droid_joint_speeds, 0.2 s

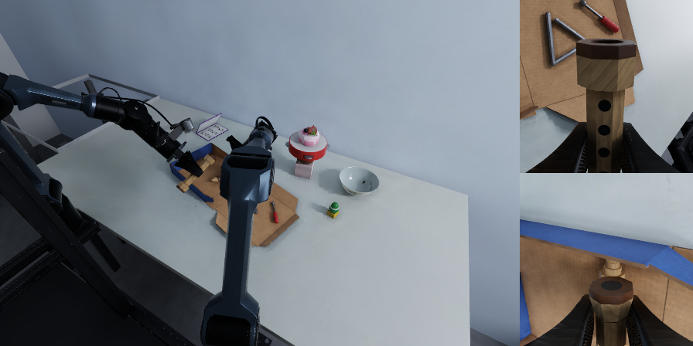R joints 23 135 -106 36 53 19, 443 6 59, 9 54 -83, -21 -81 -55, 21. L joints -32 91 -55 -60 41 34, 266 7 168, 16 -72 -68, -44 -66 60, 20. Camera -109 -429 657, 63 39 -67, 52 -85 0

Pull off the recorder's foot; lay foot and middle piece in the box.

[0.00, 0.07, 0.08, 0.07, -0.13, -0.12, 0.95, 0.00, 0.00, 0.00, 0.00, 0.00, 0.00, 0.94]
